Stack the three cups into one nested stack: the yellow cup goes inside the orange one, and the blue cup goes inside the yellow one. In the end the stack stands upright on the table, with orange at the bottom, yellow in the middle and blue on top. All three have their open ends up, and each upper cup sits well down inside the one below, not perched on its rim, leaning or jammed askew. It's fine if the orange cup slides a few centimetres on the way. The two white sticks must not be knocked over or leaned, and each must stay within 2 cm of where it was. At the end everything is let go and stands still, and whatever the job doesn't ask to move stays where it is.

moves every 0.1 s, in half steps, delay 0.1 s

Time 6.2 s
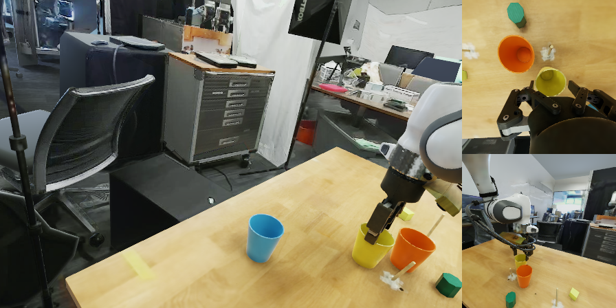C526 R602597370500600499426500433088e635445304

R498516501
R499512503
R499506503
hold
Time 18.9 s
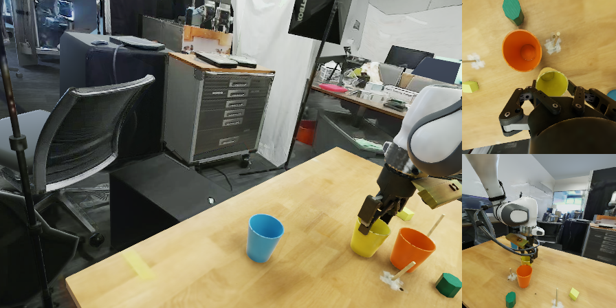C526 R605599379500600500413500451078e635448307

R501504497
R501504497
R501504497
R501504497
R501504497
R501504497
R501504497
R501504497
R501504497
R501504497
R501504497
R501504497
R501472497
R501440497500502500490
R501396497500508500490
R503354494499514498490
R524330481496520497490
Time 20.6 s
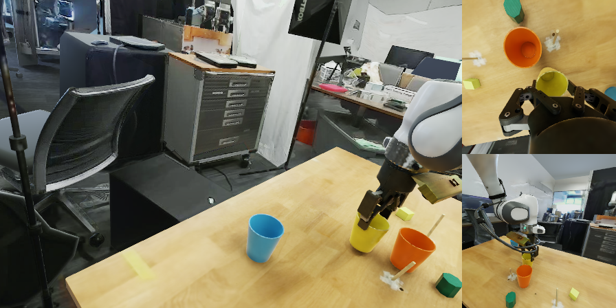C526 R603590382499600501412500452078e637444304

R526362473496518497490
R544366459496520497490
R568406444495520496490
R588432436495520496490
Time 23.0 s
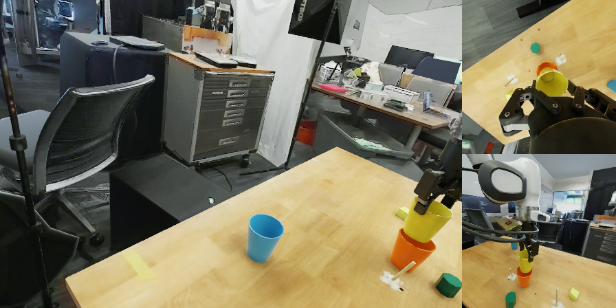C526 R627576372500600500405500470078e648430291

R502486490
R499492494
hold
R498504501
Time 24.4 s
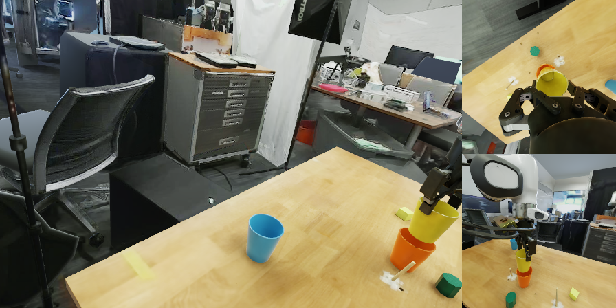C526 R627575371500600500404500471078e649429290

R498500505
hold
hold
hold
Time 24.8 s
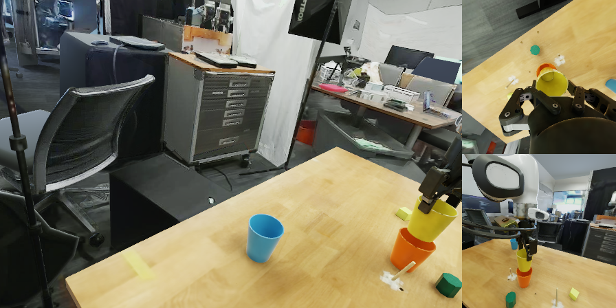C526 R627575371500600500404500471078e648429290

hold
R499528503
R497554506
R494564510
R493570508
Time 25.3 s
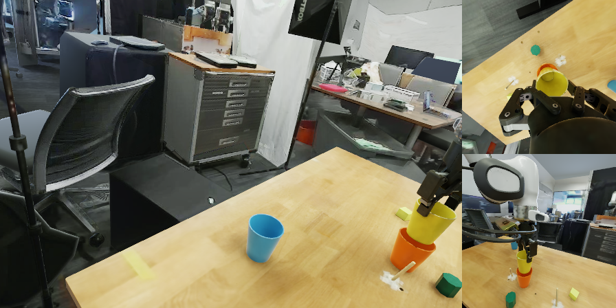C526 R628581372502600500405501470078e646432293

R492564506
R491554505
R491542505
R493532504500502504490
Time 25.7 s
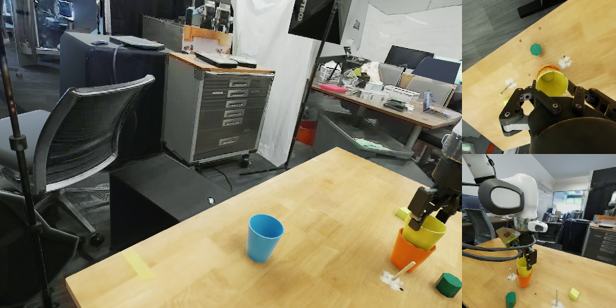C526 R627589372503600500405503470078e644436298

R493526504499502507490
R493522504499502507490
R495520503501502506490
R495520503501502506490
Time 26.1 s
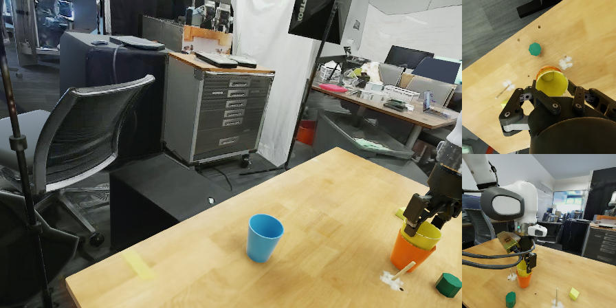C526 R627592372503600500405503470078e643438300

R495520503501502506490
R495514503499502507490
R495508503499502507490
R496504502501502506490
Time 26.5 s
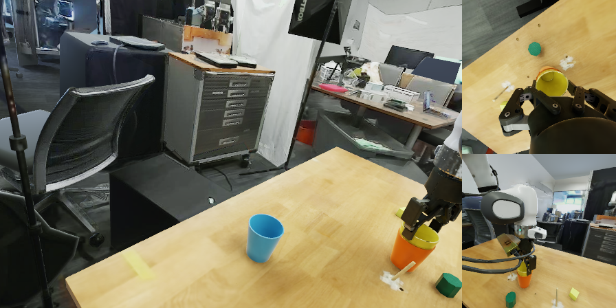C526 R627594372503600500405503470078e642439302

R496502500501502506490
R496502500501500506490
R496502500501500506490
hold
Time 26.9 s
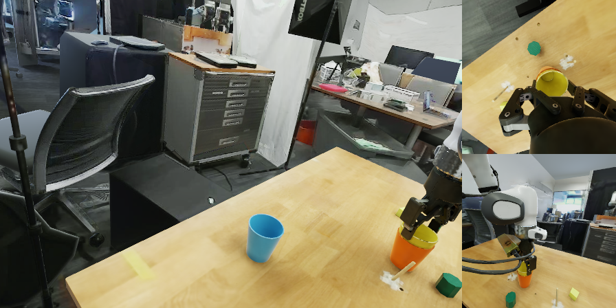C526 R627594372502600500404501471078e643440302

hold
hold
hold
hold
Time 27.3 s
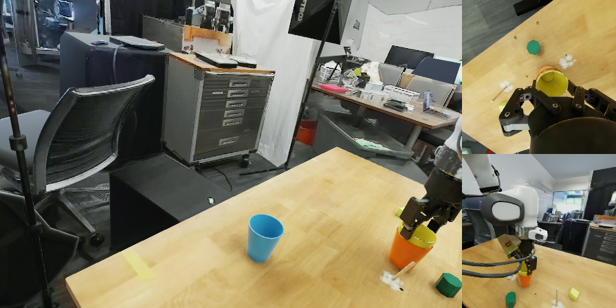C526 R627594373500600500404500471078e643440302

R500500496
R500500496
R500500496
R501498497
R501498497
R501498497
R501498497
R501498497
R501498497
R501498497
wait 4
R501498497498502501514
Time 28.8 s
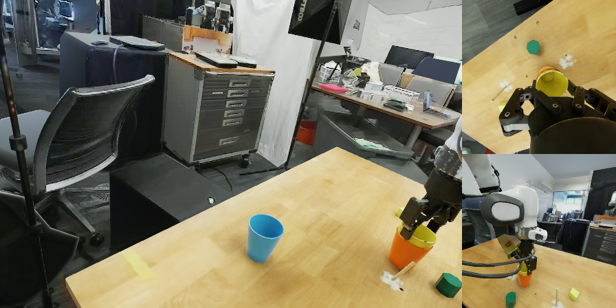C526 R626594372500600500404500470078e643440302

R501498497500502500510
R501498497500500500510
R500498500500500500505
R499496503
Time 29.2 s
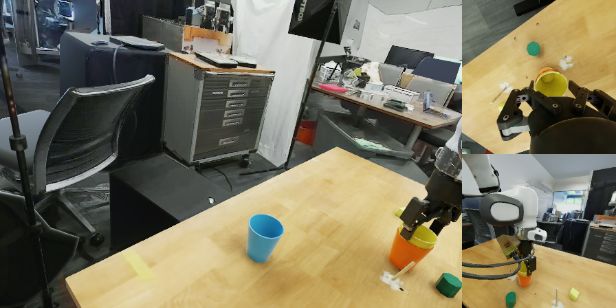C526 R627595371500600500404500471088e643440302

R498496505
R497496504
hold
hold
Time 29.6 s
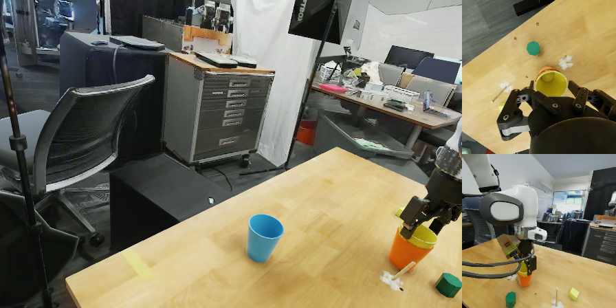C526 R627594372500600500404500471088e644439301

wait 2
R500474500
R500446500
R483408498
R468380490
R442402483496496497500
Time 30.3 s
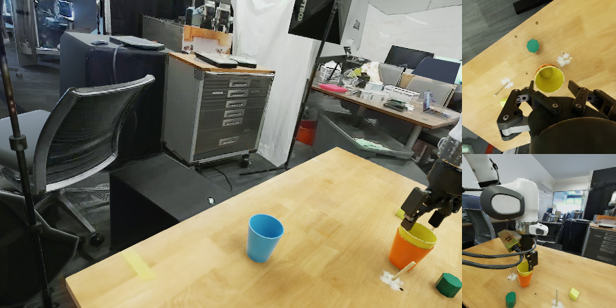C526 R624585374499600501405499470088e644436298

R425434478498494496500
R420470477497492495500
R445496481497494495500
R444506489496492493500
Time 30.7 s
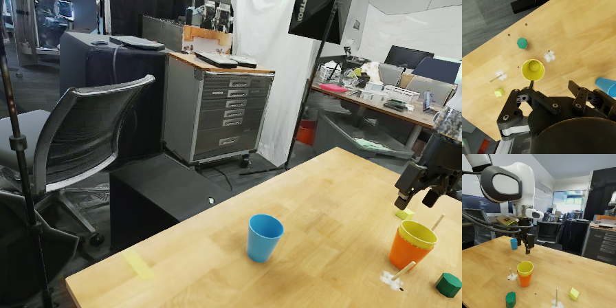C526 R610576370497600501406498465088e643431290

R437508497496490493500
R421508501499486494500
R436510507499490494500
R431512507499490494500
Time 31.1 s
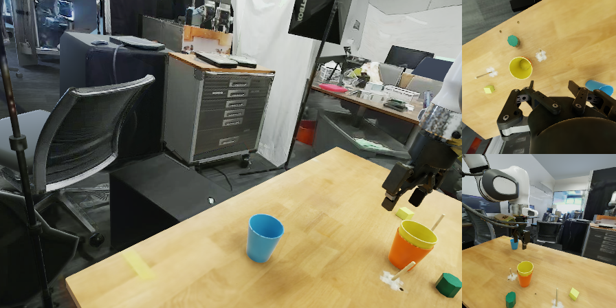C526 R601575368497600501409498459088e641431290

R427514507498488492500
R416514508498486492500
R433514510498490492500
R429516510499490494500
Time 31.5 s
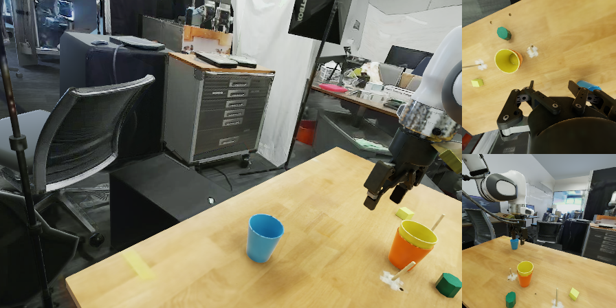C526 R590574366497600501412498452088e637433290

R426516510499488494500
R414516509499486494500
R433516510498490492500
R429518510498490492500
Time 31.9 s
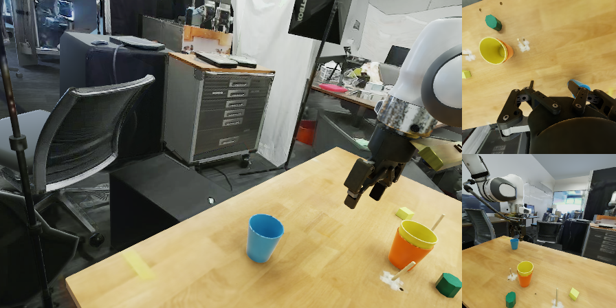C526 R578574365497600500416498446088e633435291

R424518510498488492500
R413518510499486494500
R431518511501490493500
R427518511501488493500
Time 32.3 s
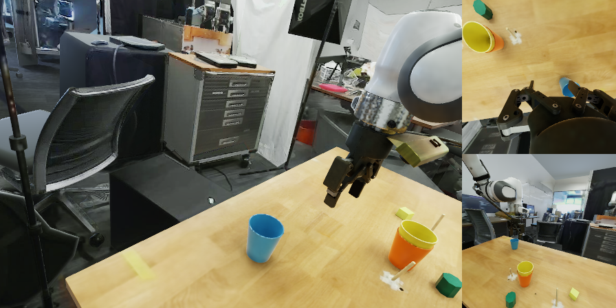C526 R566574364497600500421498439088e629439292

R424520510501488493500
R411518511501486493500
R430518512501490493500
R428524513501488493500
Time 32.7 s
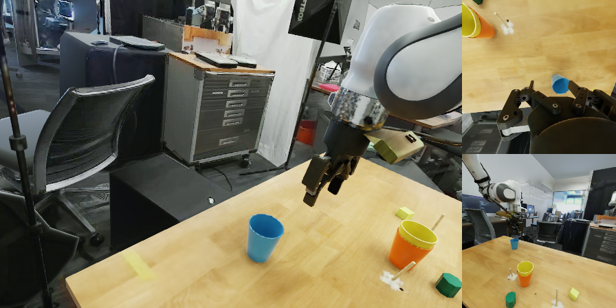C526 R555574363497600500425498434088e625442293

R425530512500488491500
R419532513501486493500
R431532514501488493500
R445544515501492493500
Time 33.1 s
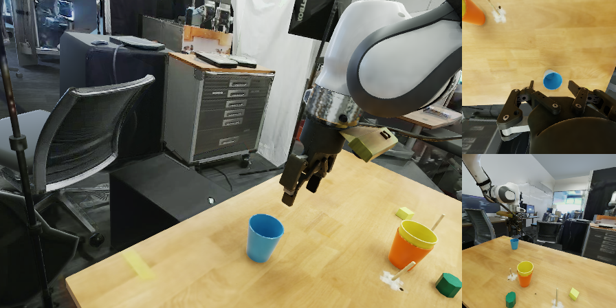C526 R544576362497600500430498429088e620447294

R459550517501494493500
R469552519501494493500
R474550516501496493500
R479546516501496493500
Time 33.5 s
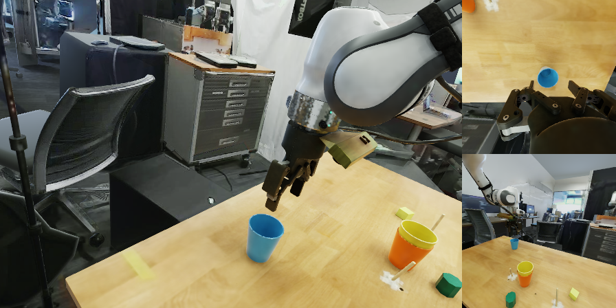C526 R539580362497600499431498427088e617451295

R481540515501496493500
R482536514501496493500
R484532513502496495500
R486532512502496495500
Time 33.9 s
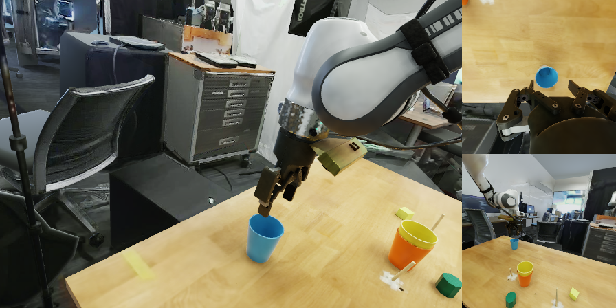C526 R537583362498600499432498426088e614455297

R486532512502496495500
R490528512502498495500
R493524513502498495500
R496522514502498495500
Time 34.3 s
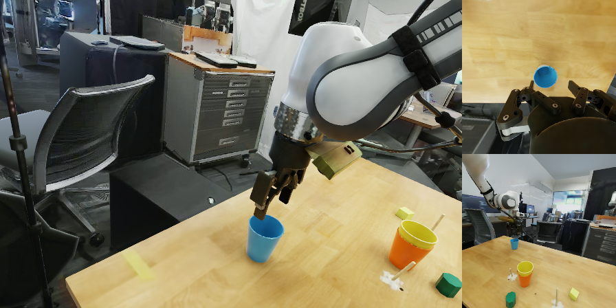C526 R536585362498600499433498426088e614456297

R498520513502498495500
R498518513502498495500
R498518513502498495500
R498518510
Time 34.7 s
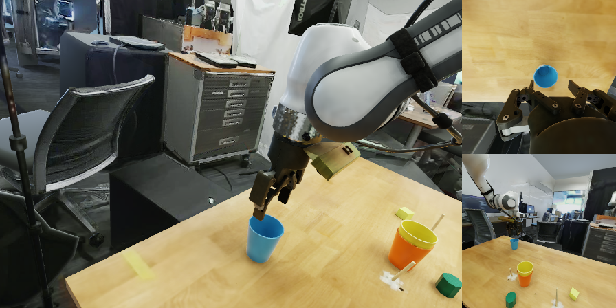C526 R535586363499600500434499425088e613457297

R499514507
R498508505
hold
R500496500
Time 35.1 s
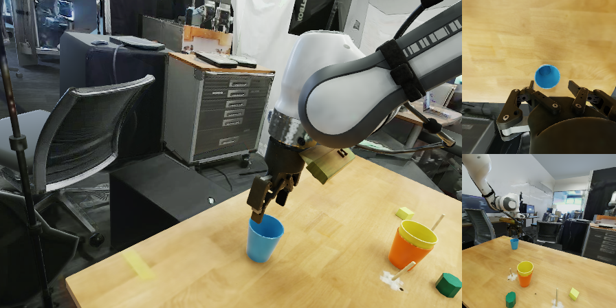C526 R535588364500600500434500425088e612459298

R502494499
R503496496
R503496496
R503496496
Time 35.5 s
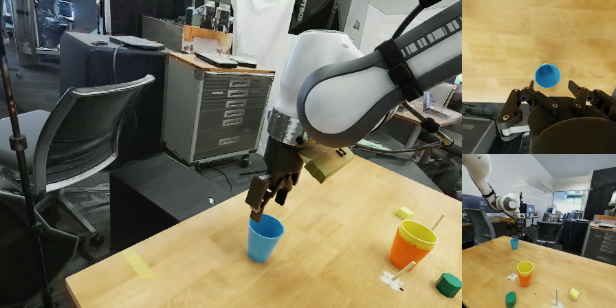C526 R535587364500600500433500426088e612460298

R503496496
R503496496
R504496498
R505496497
R505496497
R505496497
R505498497
R505498497
R505500497
R504500498
hold
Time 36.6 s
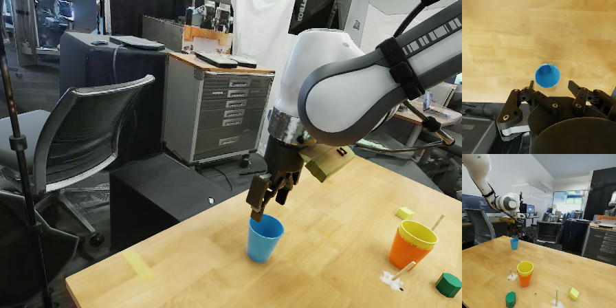C526 R535587364500600500433500426088e612459298

hold
R503512501
R506524503
R506536503
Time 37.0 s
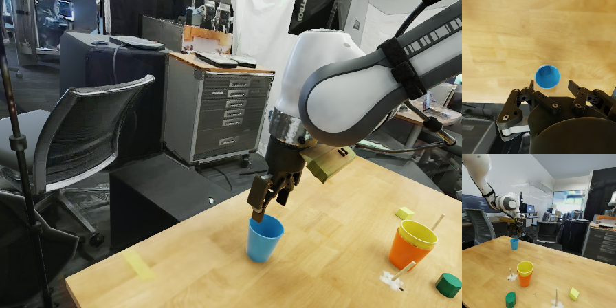C526 R537588363501600499433500426088e612459298

R501544506
R493548508
R488550511
R484548513
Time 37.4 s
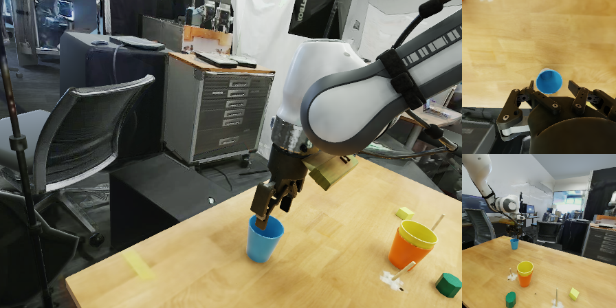C526 R538592362502600498433500426088e612460299

R482542514
R482538516
R482536516
R480536517
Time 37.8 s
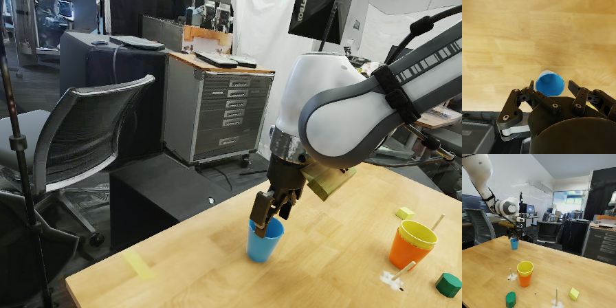C526 R539596362502600498433500426088e611462300

R481536519
R479530520
R479526520
R477520521
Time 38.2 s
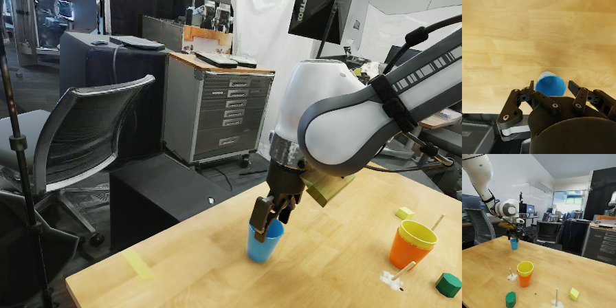C526 R539598361502600498433500426088e611463300

R477518521
R477516521
R477518521
R481516519504498503460
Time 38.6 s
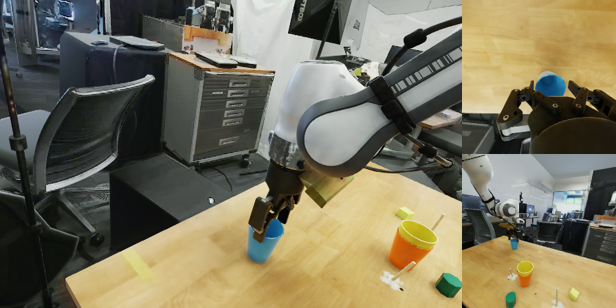C526 R538598362501600499433500426088e611464300

R487514514503498501460
R491508509501500502460
R497506504500500500460
R502504499500500500460
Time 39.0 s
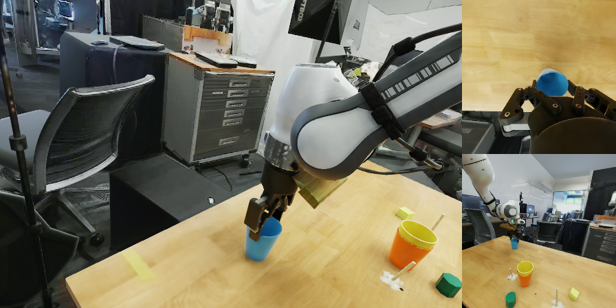C526 R536599364500600500433500426078e610466301

R504504498500500500460
R503504496
R503504496
R503504496
R503504496
R503504496
R503504496
R503504496
R503504496
R503504496
R503504496
R503504496
R503504496
R503470496
R503436496
R510388497499504498490
R519342497499510498490
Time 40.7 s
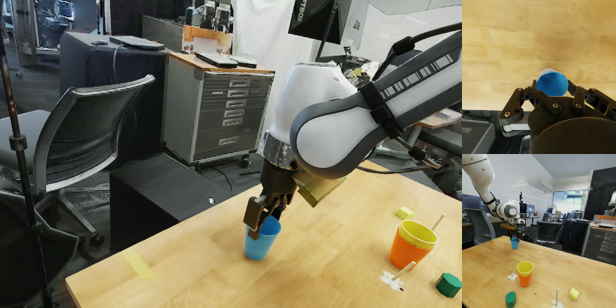C526 R535597365499600501433500426078e611464300

R525360491498510496490
R558356485496516497490
R587362481495520496490
R609384479494522497490
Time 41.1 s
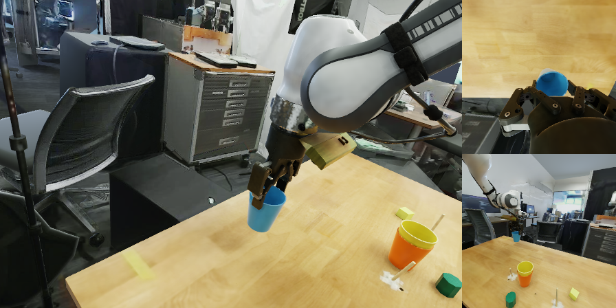C526 R538577369499600503429501430078e616454297

R621402477494522497490
R623420472492522497490
R600440466492518497490
R597454465493518499490
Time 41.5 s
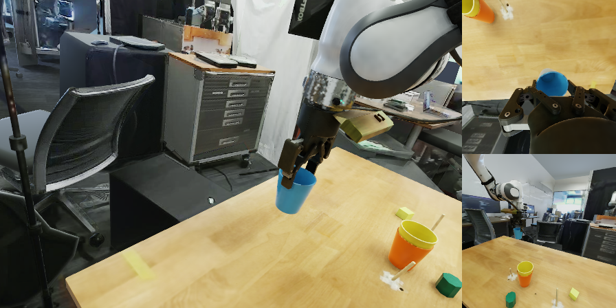C526 R552568371501600502424502435078e623444294

R599464468494518501490
R605468472494520501490
R589470476496516502490
R590470478497516504490
